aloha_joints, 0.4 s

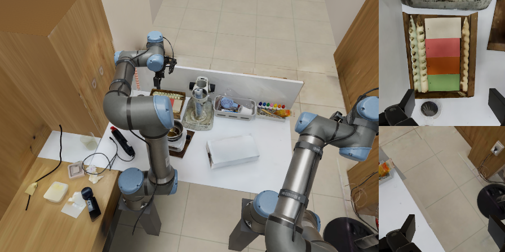R joints -106 -55 -111 -77 82 15, 286 -561 416, 40 -26 -88, -55 -84 0, 88. L joints -77 -102 -91 -77 90 103, 586 306 224, 0 0 -100, -100 1 0, 87. Camera -382 -25 1265, 56 9 -82, 17 -99 0
[-1.343, -1.782, -1.585, -1.350, 1.566, 1.798, 0.99, -1.850, -0.962, -1.936, -1.338, 1.434, 0.257, 1.00]

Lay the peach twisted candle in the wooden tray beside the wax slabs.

done
